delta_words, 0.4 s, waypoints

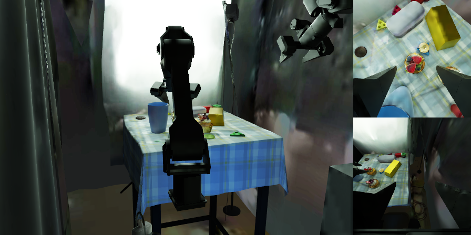R 404 38 1010, -21 67 72, 96 1 27, 86. L 8 214 1093, 20 88 44, 91 -1 -40, 86. Camera 308, 0 24 97, 100 0 0

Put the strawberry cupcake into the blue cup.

R right 0 tipaway 0 L right 6 down 32 away 20 tipaway 1 cw 12 tipright 1
